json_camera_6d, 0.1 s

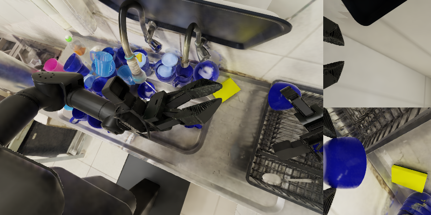R 443 -44 535, 12 -58 80, -75 -59 -31, 88. L 102 -23 272, 74 -23 -64, -24 79 -56, 32. Camera 866, -16 -25 -95
{"right": {"position": [0.443, -0.044, 0.535], "rotation": [-0.655, 0.558, 0.509, -0.745, -0.588, -0.314], "gripper": 0.088}, "left": {"position": [0.102, -0.023, 0.272], "rotation": [-0.632, -0.570, -0.525, -0.245, 0.789, -0.563], "gripper": 0.032}}

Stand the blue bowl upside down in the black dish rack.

{"right": {"position": [0.538, -0.001, 0.561], "rotation": [-0.572, 0.598, 0.561, -0.715, -0.698, 0.014], "gripper": 0.073}, "left": {"position": [0.102, -0.023, 0.272], "rotation": [-0.632, -0.570, -0.525, -0.244, 0.790, -0.563], "gripper": 0.032}}
